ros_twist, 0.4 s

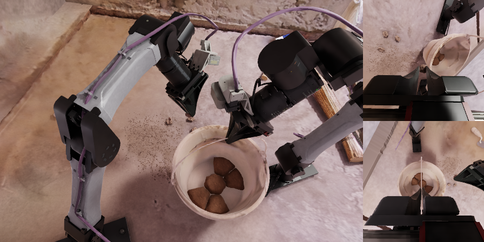R 23 -72 321, 7 74 -67, 100 -8 2, 2. L 187 -49 237, -24 -49 -84, -89 -24 39, 20. Camera -210 120 771, 56 -20 -81, -34 -94 0

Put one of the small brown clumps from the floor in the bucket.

right_twist: {linear: {x: 0.000, y: 0.000, z: 0.000}, angular: {x: 0.00, y: 0.00, z: 0.00}}
right_gripper: {position: 0.000}
left_twist: {linear: {x: -0.129, y: -0.036, z: -0.009}, angular: {x: -0.02, y: 0.35, z: 0.06}}
left_gripper: {position: 0.000}
